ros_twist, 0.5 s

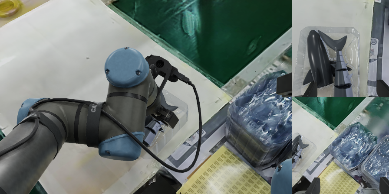R 376 -260 430, 47 0 -88, -1 -100 0, 87. L 485 11 150, 29 -18 -94, -52 -85 0, 88. Camera 23 -7 899, 56 5 -82, 9 -100 0

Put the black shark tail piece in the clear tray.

finished: true
